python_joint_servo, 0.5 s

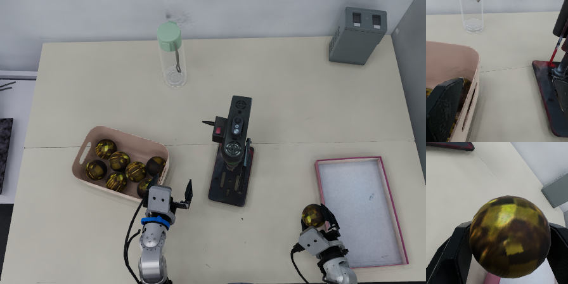R joints 19 -52 5 -36 2 16 -1, 280 -199 92, 92 22 -31, 38 -64 67, 57. L joints -17 10 16 -44 -9 71 -13, 344 158 134, 94 -20 -27, -18 -98 7, 80. Camera 55 58 1079, 39 0 -92, 3 -100 1
right.servo_j([0.332, -0.910, 0.083, -0.621, 0.039, 0.277, -0.016])
right.gripper.move(0.057)
left.servo_j([-0.295, 0.182, 0.280, -0.769, -0.155, 1.240, -0.232])
left.gripper.move(0.080)

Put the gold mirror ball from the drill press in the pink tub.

right.servo_j([0.092, -0.953, 0.381, -0.489, -0.349, 0.020, 0.000])
right.gripper.move(0.046)
left.servo_j([-0.096, 0.274, 0.246, -0.783, -0.238, 1.011, -0.462])
left.gripper.move(0.081)
